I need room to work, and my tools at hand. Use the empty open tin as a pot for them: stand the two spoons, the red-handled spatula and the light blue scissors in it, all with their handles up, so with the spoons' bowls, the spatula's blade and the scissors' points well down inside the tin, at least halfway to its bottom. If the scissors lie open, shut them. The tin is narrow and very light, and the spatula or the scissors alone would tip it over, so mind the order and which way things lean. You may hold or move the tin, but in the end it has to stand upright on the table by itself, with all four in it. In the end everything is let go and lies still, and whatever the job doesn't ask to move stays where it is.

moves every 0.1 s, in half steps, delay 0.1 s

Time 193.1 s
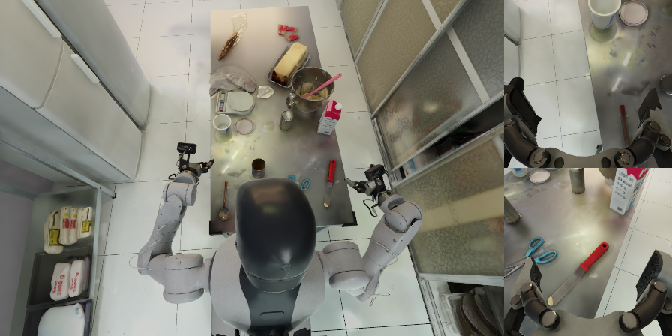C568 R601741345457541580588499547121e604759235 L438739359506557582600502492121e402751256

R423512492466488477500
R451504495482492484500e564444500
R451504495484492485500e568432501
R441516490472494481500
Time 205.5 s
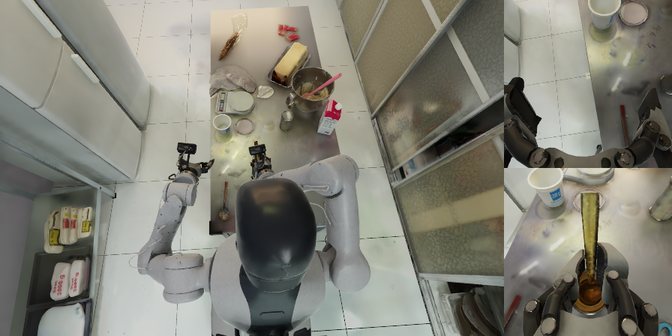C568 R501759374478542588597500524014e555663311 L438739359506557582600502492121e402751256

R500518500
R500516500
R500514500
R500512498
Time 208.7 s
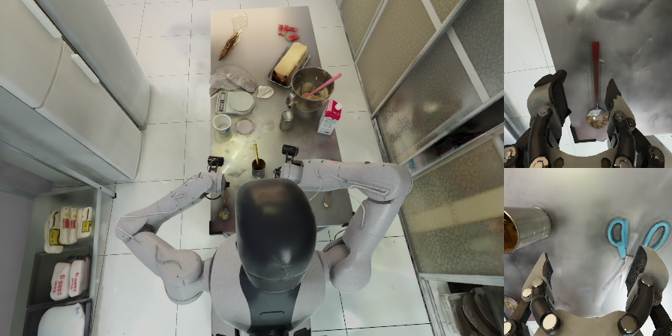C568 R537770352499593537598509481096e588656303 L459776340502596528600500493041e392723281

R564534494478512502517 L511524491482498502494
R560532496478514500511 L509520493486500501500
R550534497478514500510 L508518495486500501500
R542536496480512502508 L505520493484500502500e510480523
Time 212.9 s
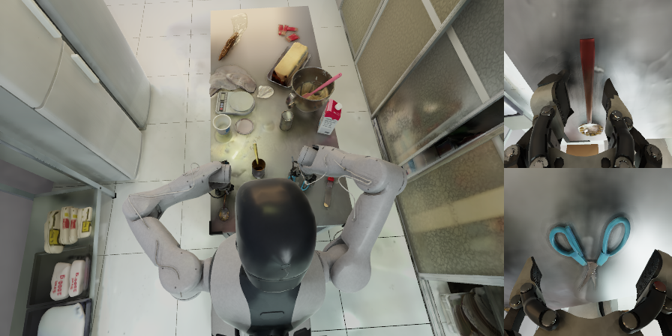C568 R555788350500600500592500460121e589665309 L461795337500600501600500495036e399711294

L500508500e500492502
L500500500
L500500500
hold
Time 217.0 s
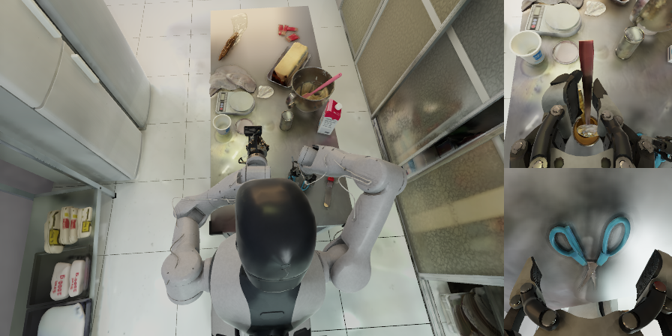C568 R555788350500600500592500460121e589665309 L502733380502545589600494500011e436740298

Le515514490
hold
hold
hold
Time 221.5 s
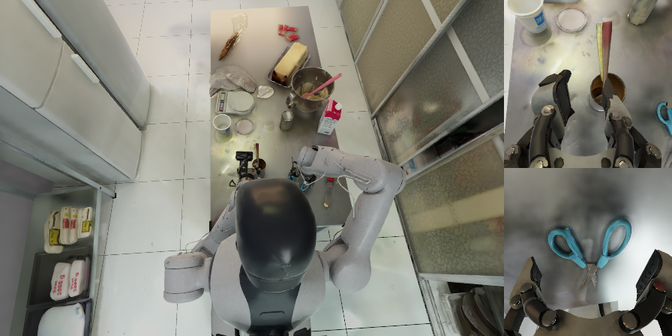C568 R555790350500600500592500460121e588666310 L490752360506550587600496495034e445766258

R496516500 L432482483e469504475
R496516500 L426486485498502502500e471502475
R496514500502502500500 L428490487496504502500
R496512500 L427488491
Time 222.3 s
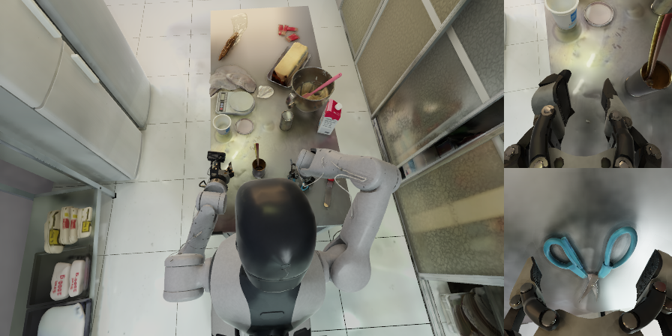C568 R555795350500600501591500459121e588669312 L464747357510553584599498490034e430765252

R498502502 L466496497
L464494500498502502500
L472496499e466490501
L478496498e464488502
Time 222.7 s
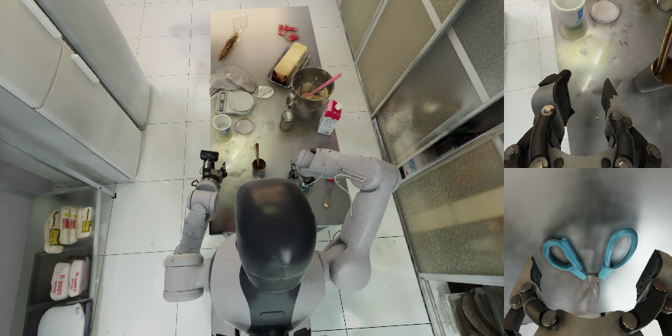C568 R555795350500600500591500459121e588670312 L458747356511555583599499487034e427764252

L482494500500502502500
R498502500 L486494499
L484494502
L486496499498502502500e466486503
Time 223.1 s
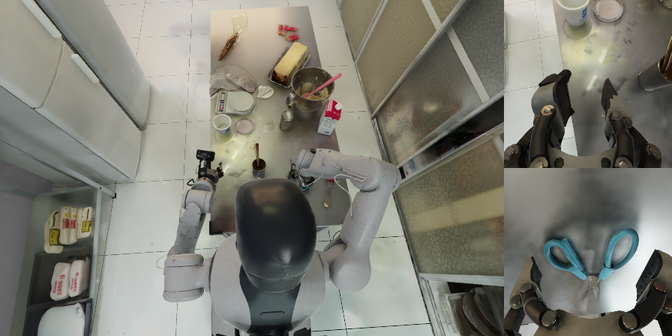C568 R555795350500600501591500459121e588670312 L455746356512555583599499487034e421763252

L488498499e458484504
L490496501
L496498500
hold
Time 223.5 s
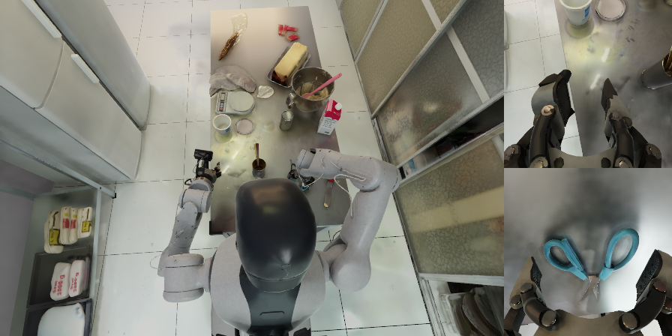C568 R555795350500600501591500459121e588670312 L453746356512556582599500486034e417761252

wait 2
R498504502
R498508502
R498510502
R500510500
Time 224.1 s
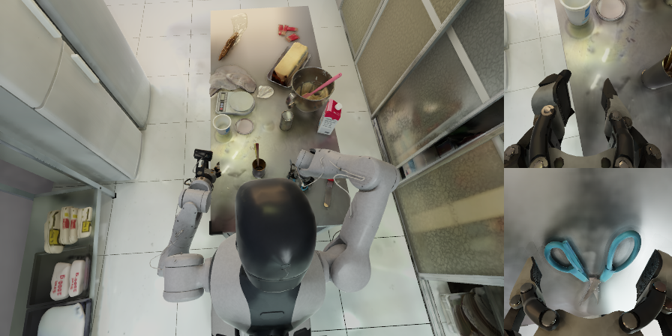C568 R554796350500600501591500459121e587671313 L453745356512556582599500486034e417761252

R500510500
R500510500
R500508500
R500506500
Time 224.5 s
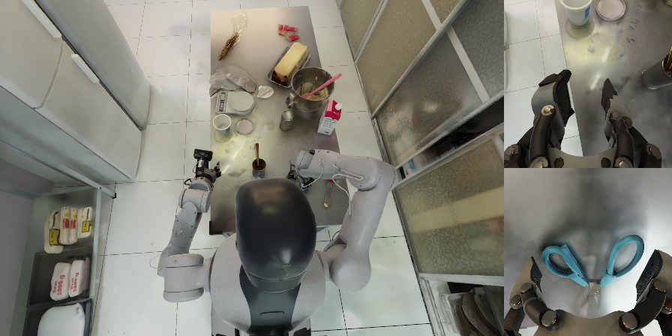C568 R554798350500600501591500459121e587672313 L453745356512556582599500486034e417761252

R500500502498500500492
R500494502498500500492
R502490502500500500481
R502490500500500500485
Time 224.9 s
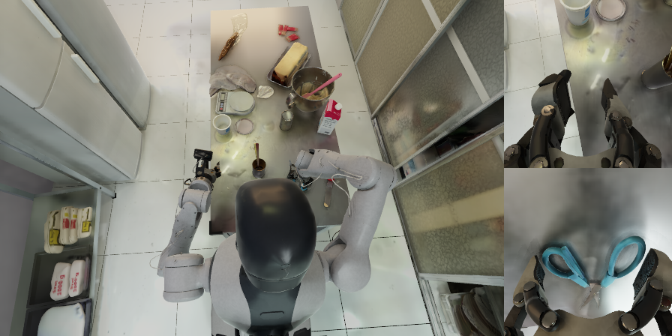C568 R554798350500600500591500460108e587672313 L453745356512556582599500486034e417761252

R502490500500500500475
R502492500500500500482
R502494498500500500475
R504496498498500500484
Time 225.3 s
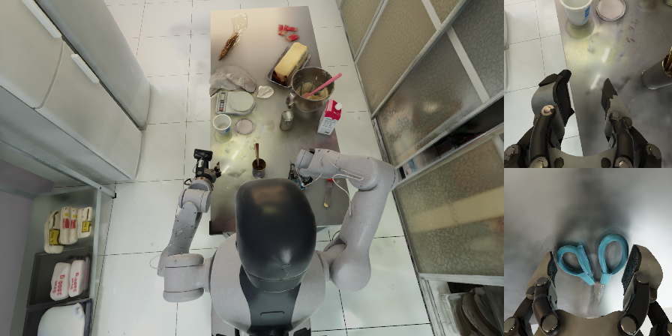C568 R554796350499600500592501460078e587671313 L453745356512556582599500486034e417761252

R504498500500502498460
R504498502500502498460
R502498500500500500460
R502498500500500500460
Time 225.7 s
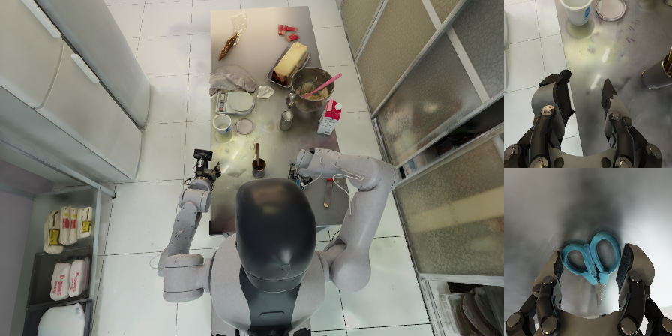C568 R554796350500600500591500460069e587671313 L453745356512556582599500486034e417761252

R502500502500500500460
R502500500
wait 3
R496472502502500500490
R492442505506498499490
R480410516518492498490
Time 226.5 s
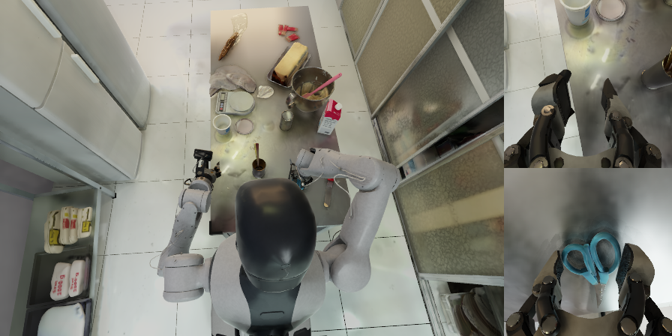C568 R554791350501600501592500460069e587666310 L453745356512556582599500486034e417761252

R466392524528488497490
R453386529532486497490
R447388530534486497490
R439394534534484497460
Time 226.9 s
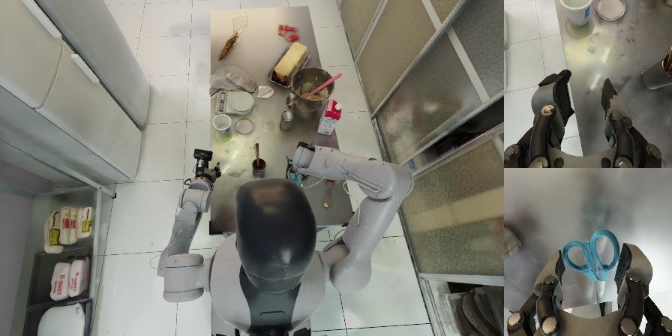C568 R547770356502597522595505468046e587655302 L453745356512556582599500486034e417761252

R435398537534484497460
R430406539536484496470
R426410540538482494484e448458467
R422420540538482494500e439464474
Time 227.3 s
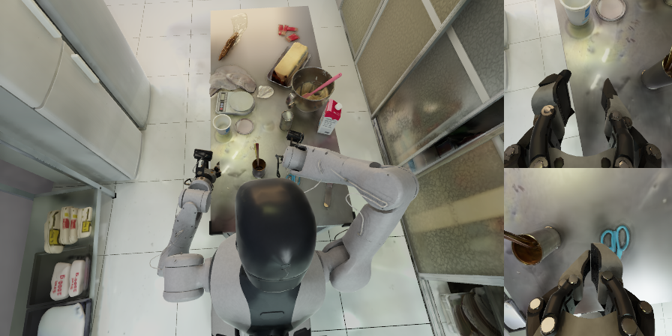C568 R533751364501589546598509480000e581646295 L453745356512556582599500486034e417761252

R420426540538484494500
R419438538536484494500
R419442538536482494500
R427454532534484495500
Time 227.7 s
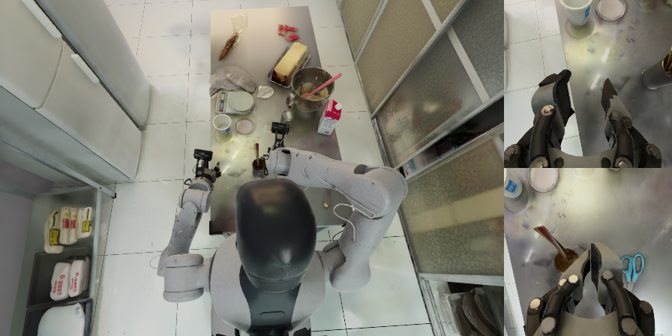C568 R518737373498573568599509493000e571642292 L453745356512556582599500486034e417761252

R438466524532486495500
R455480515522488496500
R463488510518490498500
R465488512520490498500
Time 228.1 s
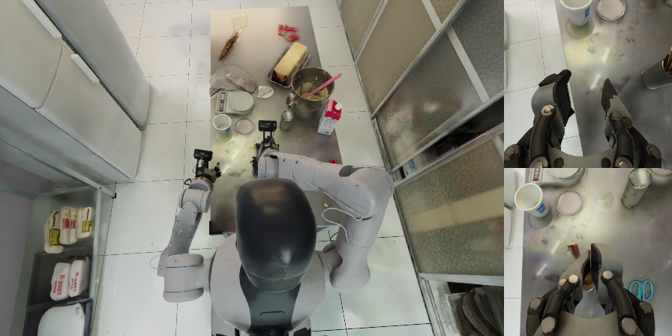C568 R509730378494559581600507503000e564642292 L453745356512556582599500486034e417761252

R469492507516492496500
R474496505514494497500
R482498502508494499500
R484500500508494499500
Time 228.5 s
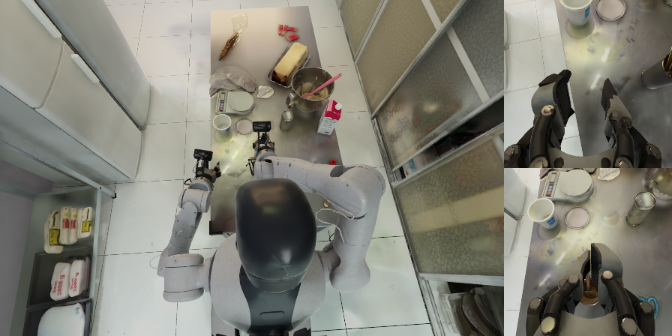C568 R504729379491550586600505508000e560643293 L453745356512556582599500486034e417761252

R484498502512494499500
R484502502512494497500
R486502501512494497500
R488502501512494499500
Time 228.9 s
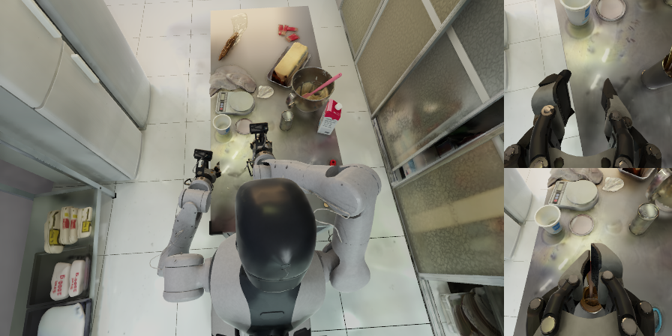C568 R501727380488542590599503512000e558644294 L453745356512556582599500486034e417761252

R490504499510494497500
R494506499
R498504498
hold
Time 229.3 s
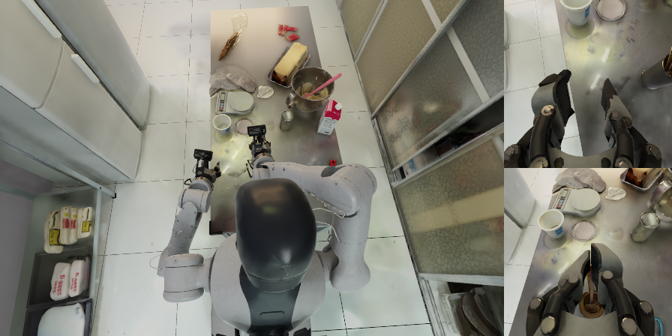C568 R500727380486539591599501514000e557644294 L453745356512556582599500486034e417761252

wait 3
R517508492490504501514
R537514484482508502510
R554516478478510504523
R562522476474510505515
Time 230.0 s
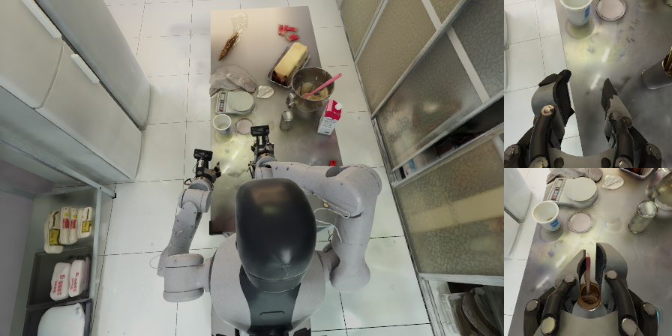C568 R506731377489548587599503511016e561643293 L453745356512556582599500486034e417761252

R550518481480508502509
R549520483480508502518
R552532477476510502517
R548528481480510502510
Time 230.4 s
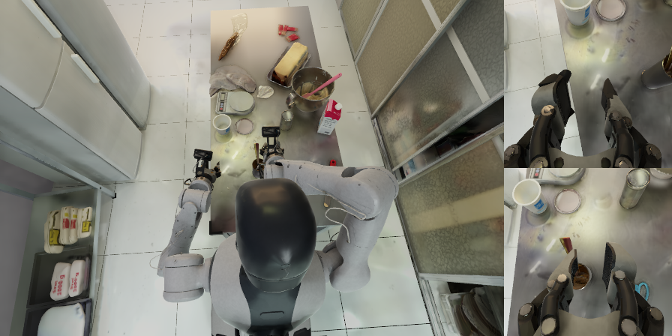C568 R517736372493562578600506504040e568641292 L453745356512556582599500486034e417761252

R544534481478510502518
R548542479476510502516
R544538481480508504510e537510508
R542544478478508504518e535514512
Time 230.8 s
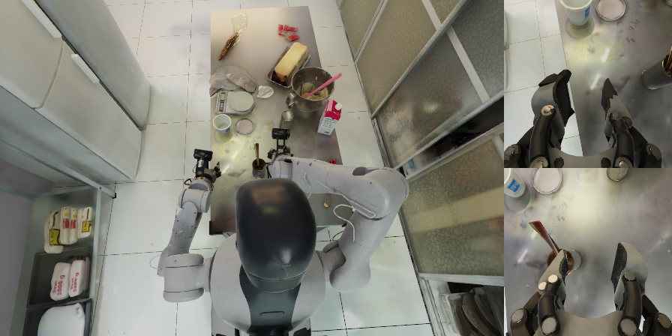C568 R526744369496573568600508497057e574642292 L453745356512556582599500486034e417761252

R544552475474510503517
R538546480478510502510
R536548482478510502513
R538556480474510503512
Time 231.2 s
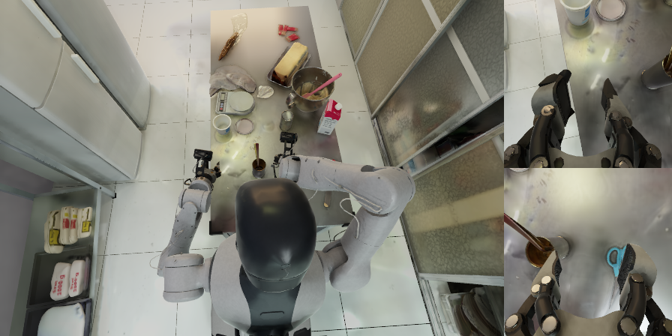C568 R533754364499583555599509489078e579645295 L453745356512556582599500486034e417761252

R534550482478508502508
R531552485478510502500
R530560483474510503500
R527552485478508502500
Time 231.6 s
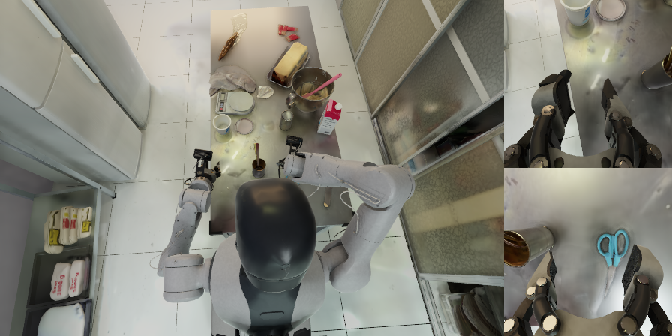C568 R540765360500592540598508482086e582649299 L453745356512556582599500486034e417761252

R525554487478510502500
R525562485474512503500
R521552488480508502500e513538529
R517548490480508502500e511538527
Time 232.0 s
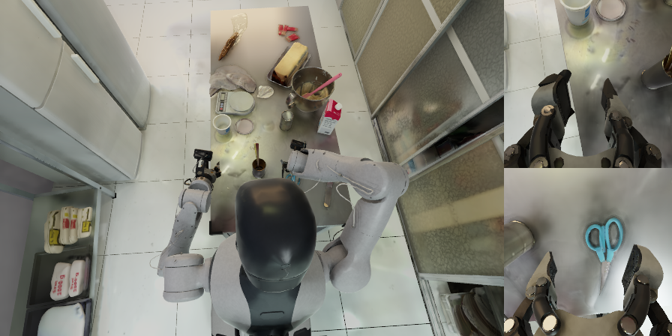C568 R545776357502597526597505475086e582655304 L453745356512556582599500486034e417761252

R509548491478510504500
R510544495480508502500
R510530495488504499500
R506524497490504499500
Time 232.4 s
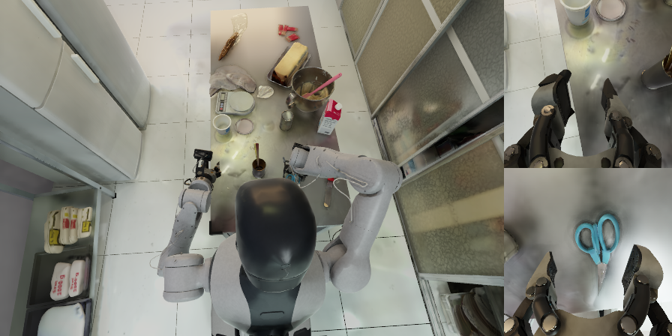C568 R546783356501599513595504469086e583662309 L453745356512556582599500486034e417761252

R504524496488504501500
R504524500490504501500
R502520500492504501500
R500516498492502501500
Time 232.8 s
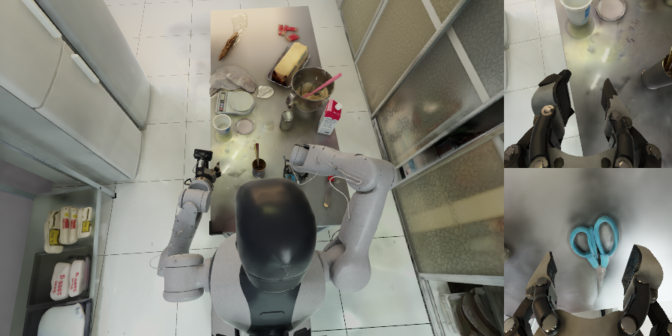C568 R547788355500600506594502466086e582665311 L453745356512556582599500486034e417761252

R502514498492502501500
R502514500494504499500
R502514500494504499500
R500512498494502501500
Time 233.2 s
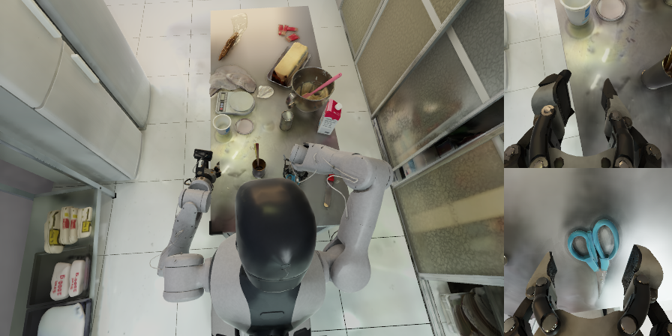C568 R547790355500600501593501464086e581667313 L453745356512556582599500486034e417761252

R502506500
hold
hold
hold
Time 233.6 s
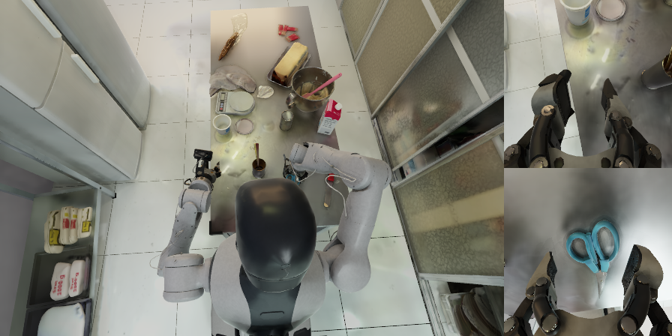C568 R547791355500600500593500464086e581669313 L453745356512556582599500486034e417761252

R500506496500498500500
R499510494
R499512494500496500500
R500508496
R501510494
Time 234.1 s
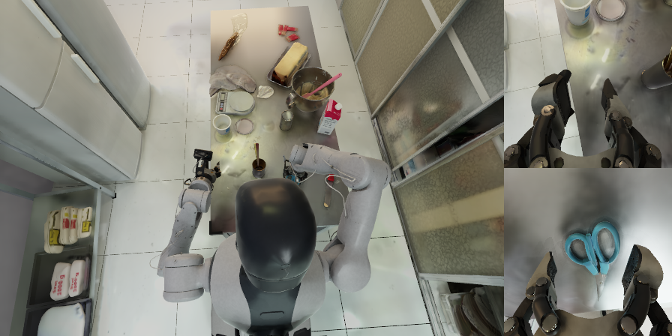C568 R547793354499600500594501466086e581669314 L453745356512556582599500486034e417761252

R499512494500498498500
R501514494500496498500
R500508496
R500508498
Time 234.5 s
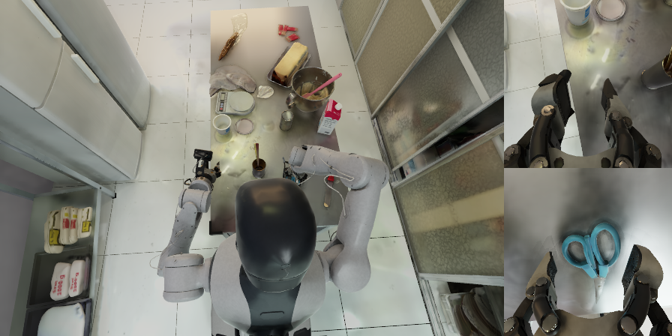C568 R547795353500600500595500468086e580670314 L453745356512556582599500486034e417761252

R500508498
R500510500
R500510500
R500508500
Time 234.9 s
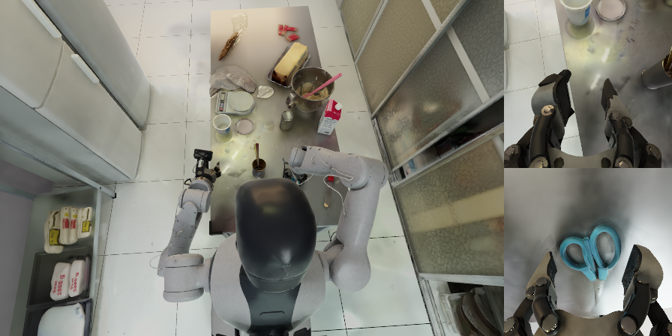C568 R547796353500600500595500468086e580671315 L453745356512556582599500486034e417761252

R500506500
R498506502
R500500500
R500500500
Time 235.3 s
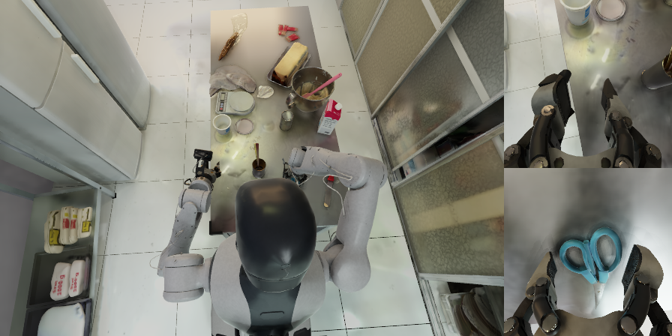C568 R547797353500600500595500468086e580672315 L453745356512556582599500486034e417761252

hold
hold
R500498500500500500460
R500496500500500500460
R502500498500500500460
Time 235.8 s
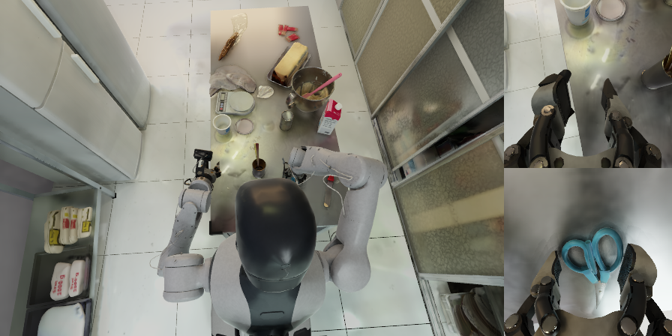C568 R547796354500600501595500468069e580672315 L453745356512556582599500486034e417761252

R502502496500500500460
R502500496498500500460
R502500496498500500460
hold
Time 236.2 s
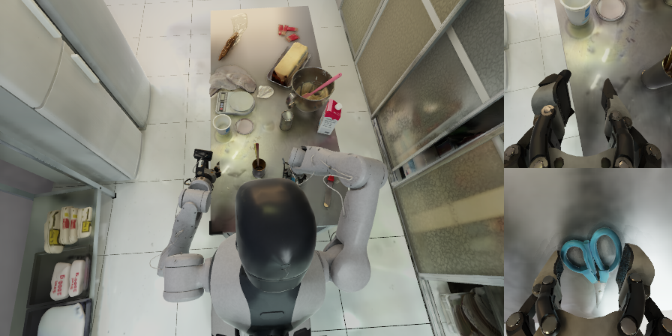C568 R547796354500600500595500468069e580671315 L453745356512556582599500486034e417761252

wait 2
R502496500
R502490500
R500478500
R497466506
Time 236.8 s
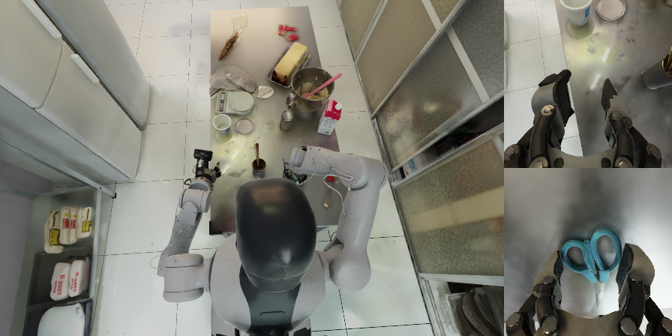C568 R548795353500600499595500468069e580670314 L453745356512556582599500486034e417761252

R489450511510498499490
R485440514516496498490
R485458508510496501490
R491482507
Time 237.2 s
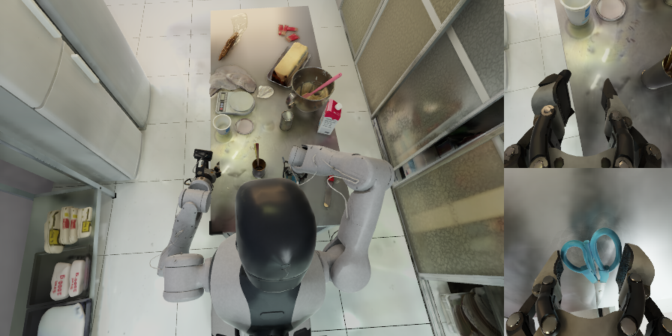C568 R546787354501600506595500469069e581665311 L453745356512556582599500486034e417761252

R494494505
R494494505
R494494505
R494494505
R496496502
hold
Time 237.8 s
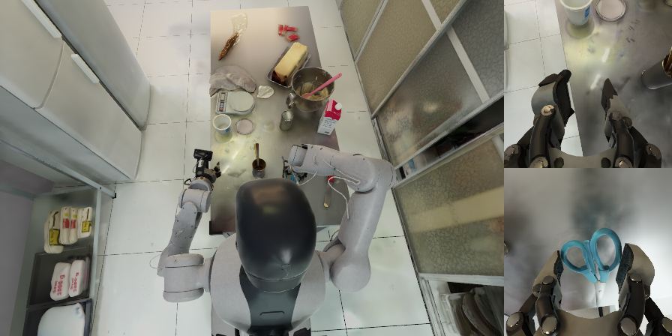C568 R546786354501600506595501469069e581663310 L453745356512556582599500486034e417761252

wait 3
R491472507508496501490
R481444512516492500490
R468414521526490499490
R460398524530490497490
